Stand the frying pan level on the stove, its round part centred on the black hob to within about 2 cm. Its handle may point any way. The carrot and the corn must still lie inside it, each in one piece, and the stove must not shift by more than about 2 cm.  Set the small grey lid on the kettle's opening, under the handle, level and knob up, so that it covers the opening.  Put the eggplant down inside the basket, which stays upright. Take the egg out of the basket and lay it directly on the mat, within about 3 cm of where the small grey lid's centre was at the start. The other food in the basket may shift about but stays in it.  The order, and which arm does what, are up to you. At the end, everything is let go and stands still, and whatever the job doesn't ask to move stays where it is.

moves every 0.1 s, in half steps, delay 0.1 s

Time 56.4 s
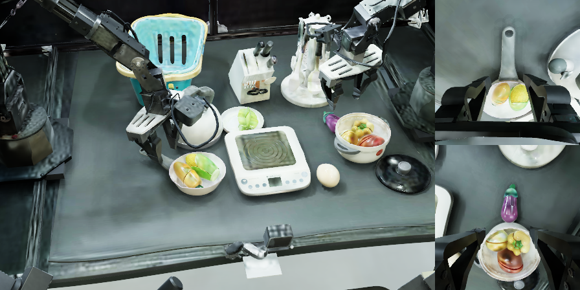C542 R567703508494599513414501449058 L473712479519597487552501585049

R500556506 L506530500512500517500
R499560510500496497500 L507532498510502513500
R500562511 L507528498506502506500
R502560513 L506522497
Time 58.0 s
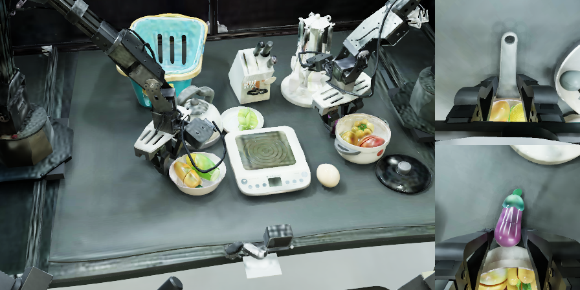C542 R566721510494599512416502447034 L474721479509599494552501585028

R507504501
R506504503
R503500503 L500490500
R499496501 L500482500
R489484503 L504460501499496499490
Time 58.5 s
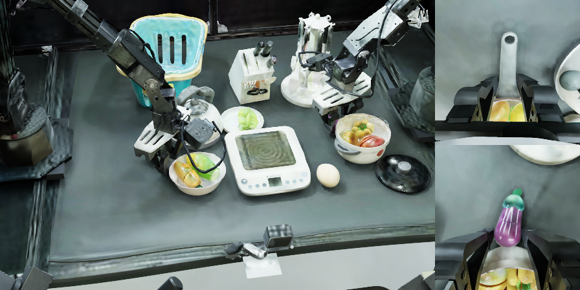C542 R566721510495599513416502446034 L474721479509599494552501585027

R476476502 L511438500500494497490
R465452505500494503490 L534420505500484494490
R462432505503488503490 L551412511500478494490
R459402508506478506490 L574420519500474494490
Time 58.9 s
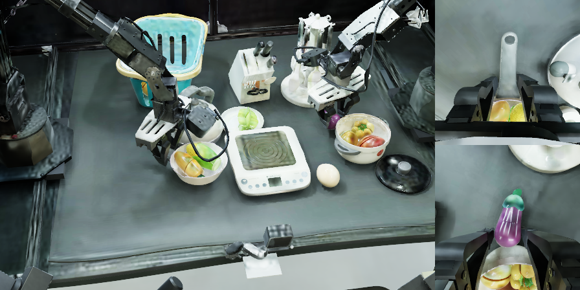C542 R563717510495599514417504444034 L475713480508600495547501588027

R455382509509472506490 L591430524500470494490
R452370512510468507490 L604448531500468497490
R451368514510468507490 L607462534500470497490
R448368516510468507490 L605476535500470497490
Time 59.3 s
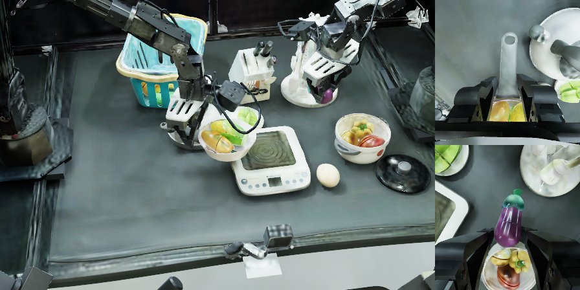C542 R556698512491598517429506430034 L490703483510599496531501595027

R447370518510468507490 L601486534500470497490
R444370521510468507490 L580504527500478497490
R444370521510468507490 L558516523500484497490
R438372524510470507490 L536516515500492497490
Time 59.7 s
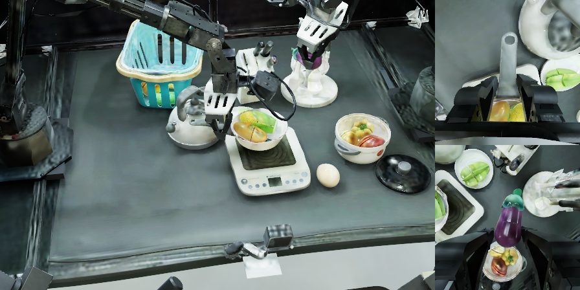C542 R548677514486597520446509417034 L504704487510600498517501599027

R434378525509470506490 L520510511501494496490
R428384528509468506490 L513500510500496494490
R426388531510468507490 L511494508
R416398535510470507490 L506494508
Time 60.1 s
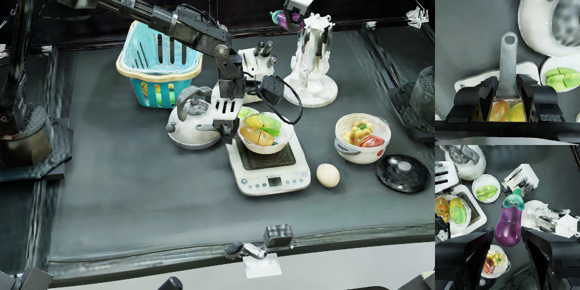C542 R536657518480595522465514407034 L507707487510599498515500599027

R411404537510468507490 L506494508
R400426545510470507490 L503494508
R395442548509470506490 L503494508
R393476553506478506490 L504492510
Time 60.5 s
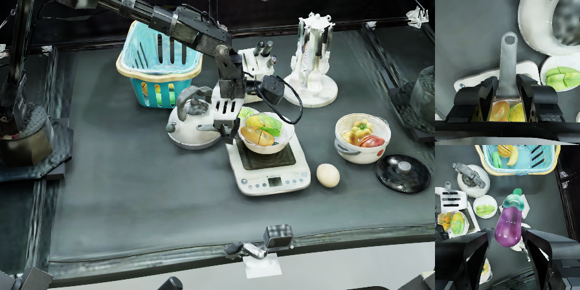C542 R520643525474594523485519403034 L507707487511599498515500599027

R393500555504486507490 L504492510
R402532552503494506490 L504492510
R409550551500498506490 L503494508
R419568547 L506492508
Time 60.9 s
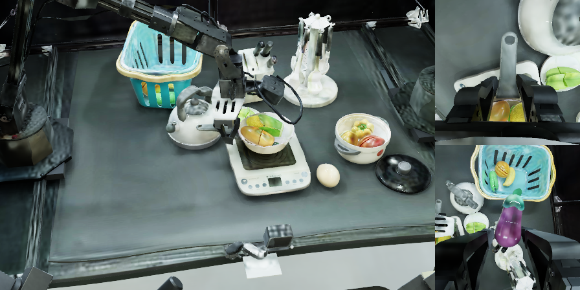C542 R502647534472593523494522403034 L507707487511599498515500599027

R426576545499500507490 L503494508
R433582543499500507490 L504492510
R440588539499500507490 L503492508
R447594538 L504492510
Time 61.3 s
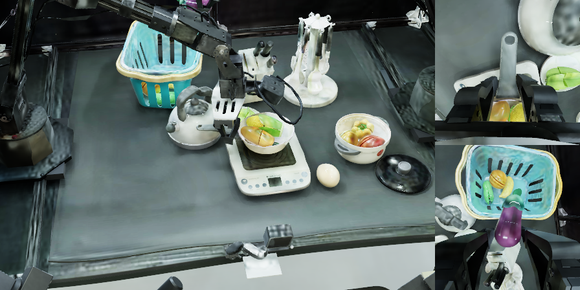C542 R490664541471593522494521402034 L507707487511599498515500599027

R450600538 L503492508
R454598536 L506492508
R457596536 L503494508
R464578529 L503492508
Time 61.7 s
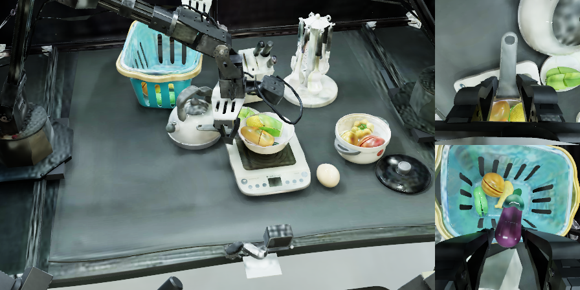C542 R481684548471593522494521402034 L507707487511599498515500599027

R472566523 L503492508
R480534514 L503492508
R487514510 L503492508
R492494509 L503492508
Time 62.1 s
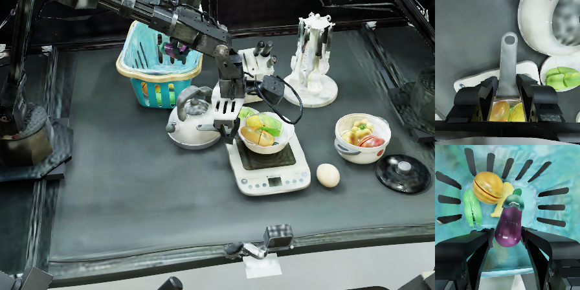C542 R477697551471593522494521402034 L507707488511599498514500599027

R493484504 L504492504
R493478504 L503494503
R496476504500500506490 L503494500
R493474504502500507490 L503494500
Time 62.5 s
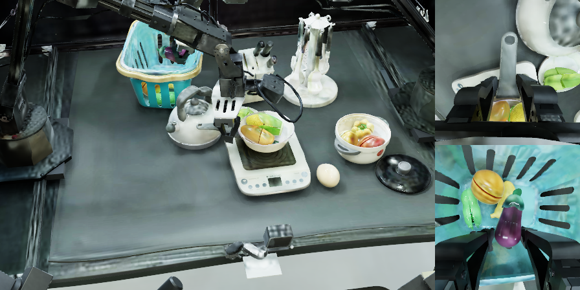C542 R477700551472593522494521402034 L507707488511599498514500599027

R494474503502500507490 L503494500
R494472503502500507490 L503494500
R494474503500502506490 L503494500
R496474504 L503494500
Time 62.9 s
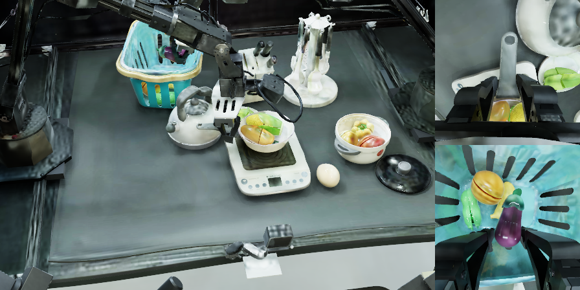C542 R476700551471593522495521402034 L507707488511599498514500599027

R494474503 L503494500
R494472503502500507490 L503494500
R494468503500500508490 L503494500
R493470504500500508490 L503494500
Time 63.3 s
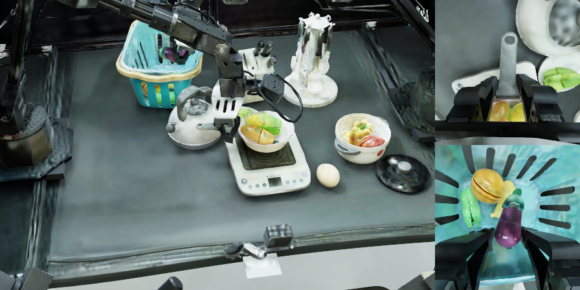C542 R477700551472593522495521402034 L507707488511599498514500599027

R494470503499502507490 L503494500
R497470503500502506490 L503494500
R496470504500502506490 L501496501
R494470503502500507490 L501496501
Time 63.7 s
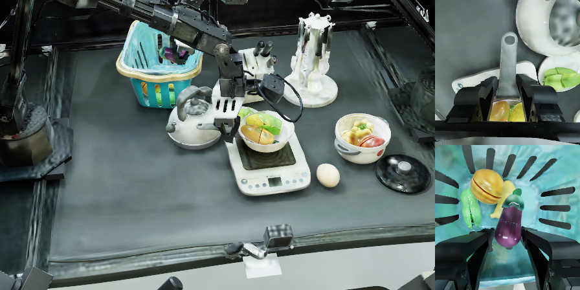C542 R477700551472594522495521402034 L507707488511599498514500599027

R493468504500500508490 L503494500
R492466503500500508490 L503496500
R494468503500500508490 L501496501
R494470503500502506490 L501496501
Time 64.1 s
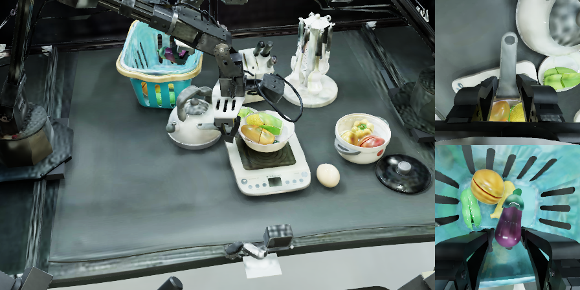C542 R477700551472593522495521402034 L507707488511599498514500599027

R494468503502502507490 L501496501
R494468503500502506490
R493470502500500508490 L501496501
R493470502500500508490
R493470502500500508490
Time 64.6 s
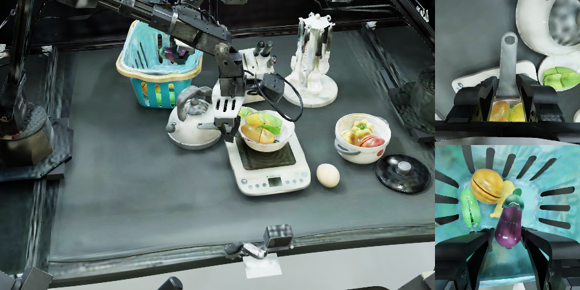C542 R477700551472593522495521402034 L507706488511599498514500599027

R496468504500500506490
R496470501500502506490
R496470501500502506490
R494468503500500508490
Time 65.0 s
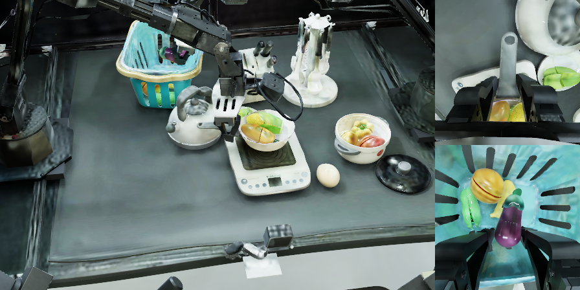C542 R477700551472594522495521402034 L507706489511599498513500599027

R493468502500500508490
R493468502500500508490
R494468503500502508490
R494468503500502508490
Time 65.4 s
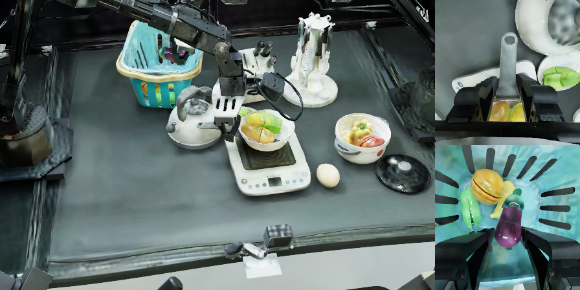C542 R477700551472593522495521402034 L507706489511599498513500599027

R496468501500500506490
R496468501500502506490
R494468503499502507490
R492466503500500508490
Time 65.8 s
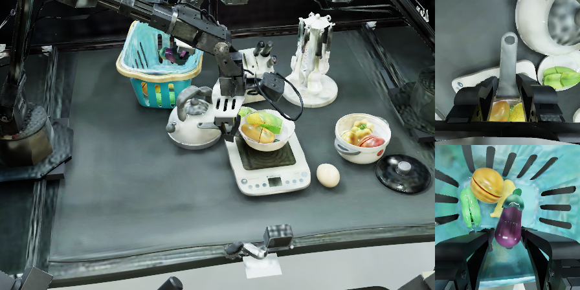C542 R477701551473594522495521402034 L507706489511599498513500599027

R492466503500500508490
R487470507499502510490 L501508499
R485476510500502511490 L501512499
R476486519497502514490 L501526496500502503490
R469498526496502516490 L500540497500502506490
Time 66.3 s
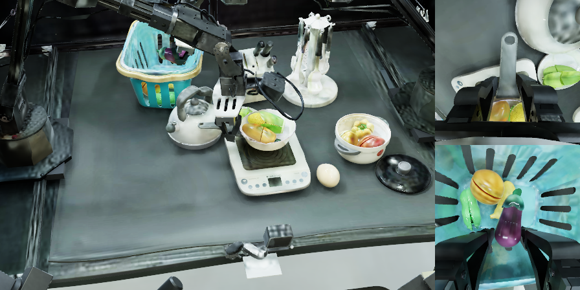C542 R476701552471593521495521402034 L508706489513599498513500599027

R467508529496502518490 L499546496499502507490
R465508527495502520490 L497546497499500507490
R468510522496502518490 L494538497500500506490
R473516516496502516490 L493534499500500506490
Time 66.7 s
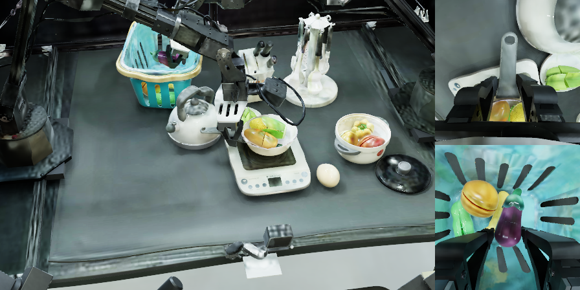C542 R471706556465592519492518402034 L509709488513599498514501599027

R479508510497500511490 L490528499500500506490
R485502507497500509490 L487528499500500508490
R489492506499500507490 L486528500500500508522
R489484506500502506490 L486528497500500508522
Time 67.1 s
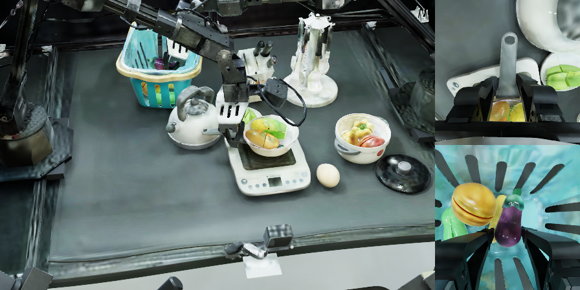C542 R469712557462591518492516402034 L510710488514599498514501599029

R490476504502500507490 L486524497500500508518
R490472504502500507490 L486524500500500508500
R492472506500502508516 L486518497500500508500
R493474504500502506516 L487510499502500507500
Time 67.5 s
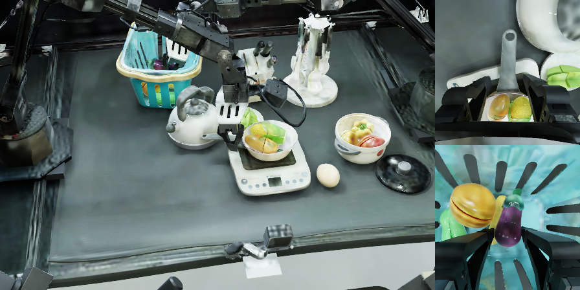C542 R469713557462591518492516402034 L510710488513599498514501599048

R493474504500500506514 L480490497502502507500
R493474504 L476470496
R494464503502502507500 L450446488
R497456503502502507500 L428438480499502501500
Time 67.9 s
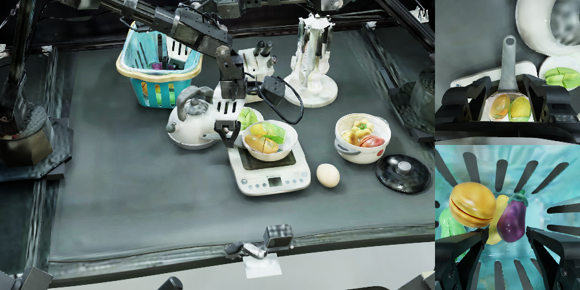C542 R469713557462591518492516402048 L507706488511599498514501599048

R504440499502500507500 L403436473499504501500
R510420493500502508500 L391438466500506500500
R515390487499502510500 L386438465
R520372486500502511500 L389438465500506503500
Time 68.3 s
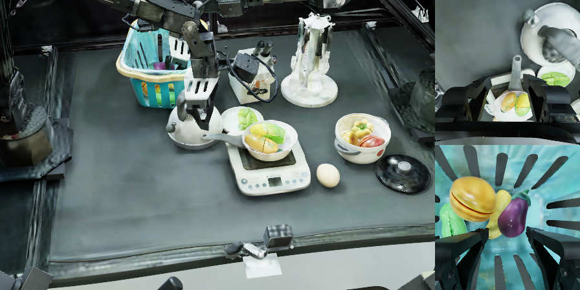C542 R471711557464591518492516402048 L493692485515599497515500599048

R524362481500498508500 L412456476500504506500
R527360478500496506500 L435474481500502506500
R538358475500488497500 L460498489502502507500
R548356474501482490500 L477512492502502507500
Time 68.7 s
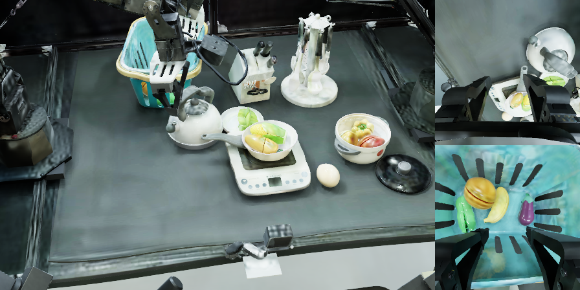C542 R477697555466592517494516401048 L480681482517599496517501599048

R560358469501478487500 L487520493500502508500
R569364466501476487500 L490522496502500510500
R556384471500482494500 L490522496502500510500
R541402475500488500500 L491520494500502508500
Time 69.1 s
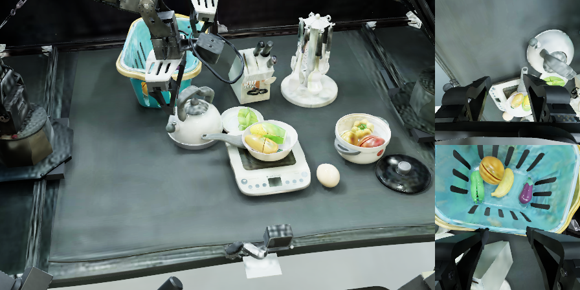C542 R488682552477596513508516402048 L479680481517599497517501599048

R520428483500492506500 L491520494502502507500
R507442487500496508500 L493520496502500507500
R498450487500498511500 L493520493502502507500
R497454489500498511500 L491520494500502508500
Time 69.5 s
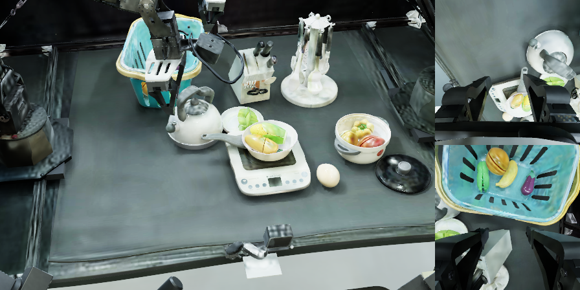C542 R492677551480597512512515402048 L479680482517599497517501599048

R497454489500498511500 L494520494500502508500
R498454490502498510500 L493520493502502507500
R498456490502498510500 L493520496502500507500
R496456490502498510500 L493520496502502507500
R497456489500498511500 L493520496502502507500
R497454489500498511500 L493520496502502507500
R496456490502498510500 L493520496502502507500
R498458490502498510500 L494520494502502507500
R497458492502498510500 L493520493502502507500
R497460489502498510500 L493520496502502507500
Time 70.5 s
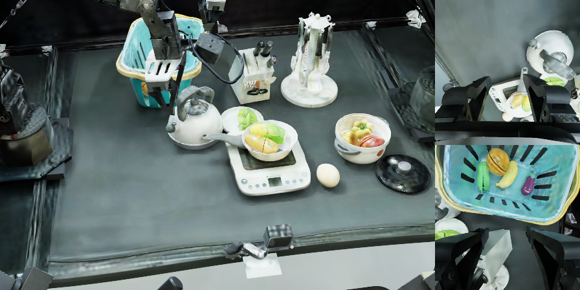C542 R492676551479597512512515402048 L479680482516599497517500599048

R497458489502498510500 L491520494500502508500
R497458492500498508500 L494520494502502507500
R497460492500498508500 L493520496502500507500
R497460492502498510500 L494520494502502507500
R497462492502498510500 L494520494502502507500
R497460492500498511500 L493520493500502508500
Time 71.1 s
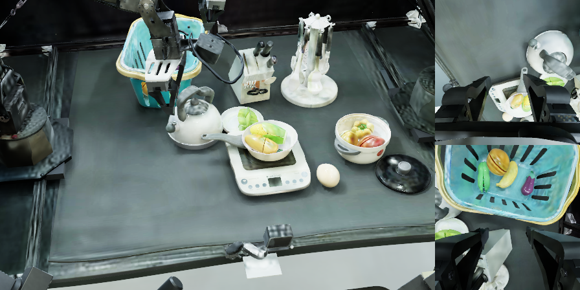C542 R492676550479597512512515402048 L479680482516599497517500599048

R497462492500498508500 L493520493500502508500
R500462492500498508500 L494520494502502507500
R500462492500498508500 L494520494502502507500
R497462492500500508500 L494520494502500507500
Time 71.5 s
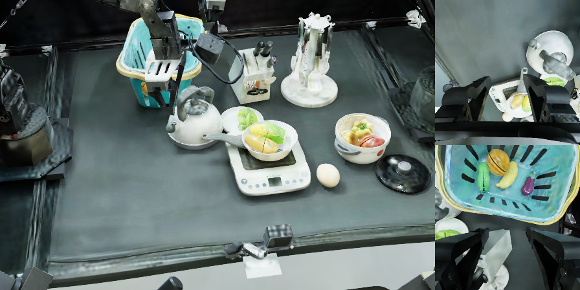C542 R492676550479597512512515402048 L479680482516599497517500599048

R497462492502498510500 L494520494502500507500
R498464490500498508500 L493520496502502507500
R497462492502500510500 L494520494502502507500
R497462492500498508500 L494520494502502507500
R498464490500498508500 L493520493500502508500
R497462492500498508500 L493520493500502508500
R497464492500498508500 L493520493500502508500
R497462492502500510500 L494520494502502507500
R496462493502500510500 L494520494502502507500
R497464492502498510500 L494520494502502507500
R497462492502498510500 L494520494502502507500
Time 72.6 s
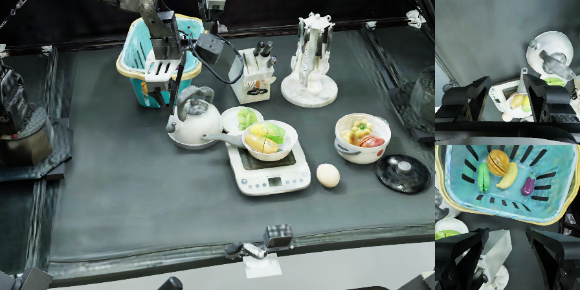C542 R492676550479597512512515402048 L479680482516599497516500599048

done
